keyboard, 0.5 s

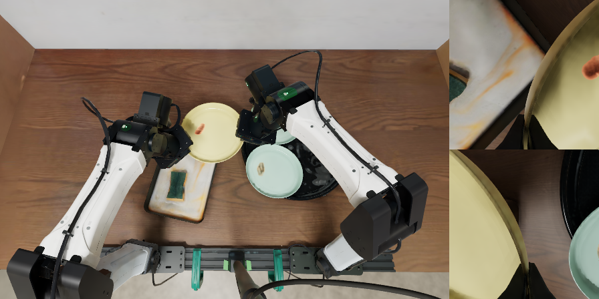R 52 630 260, -36 93 5, 92 36 -18, 3. L -108 635 224, 31 92 22, 76 -38 53, 3. Camera 786, 0 94 34, 100 0 0

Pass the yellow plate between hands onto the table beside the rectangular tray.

R> d2 r42 s1 i1 e1 z57 L> r1 s1 x3
